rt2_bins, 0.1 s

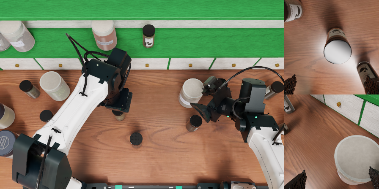R 305 -158 158, 52 63 -58, 75 -66 -3, 71. L 281 130 150, 2 0 -100, -19 -98 -1, 77. Camera 31 32 906, 36 0 -93, 0 -100 0

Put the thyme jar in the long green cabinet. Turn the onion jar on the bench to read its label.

0 121 122 124 130 127 134 75 128 128 126 129 129 128 66
